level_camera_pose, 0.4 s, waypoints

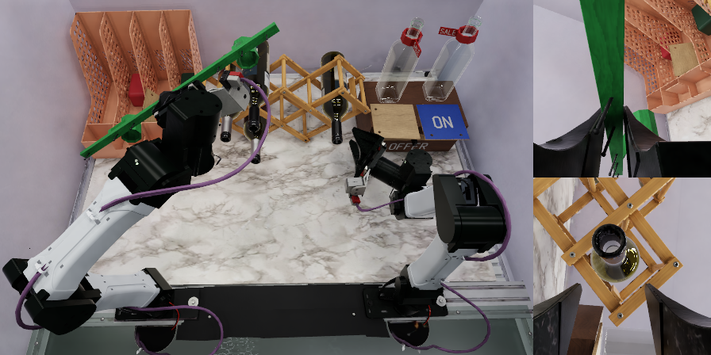R 235 797 564, -79 4 61, -9 -100 -4, 59. L -178 522 464, -22 17 96, 50 86 -3, 16. Camera 941, 0 87 49, 100 0 0
R559699391421504561491400496059 L455630366478517596550586497016

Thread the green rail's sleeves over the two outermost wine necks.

R558700391420505560491400497058 L457630368480518596552585495000
